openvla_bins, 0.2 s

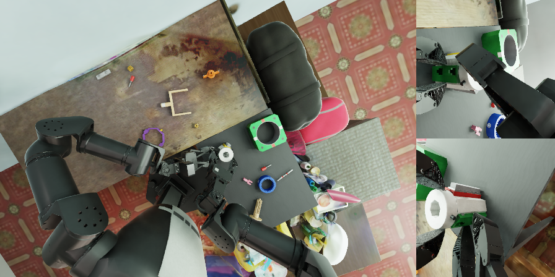R 77 69 749, 27 -52 81, -84 -54 -7, 63. L 39 73 792, 86 -16 48, 12 99 11, 28. Camera 819, 0 11 -99

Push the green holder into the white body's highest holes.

128 128 129 128 128 128 216 128 128 128 128 128 128 0
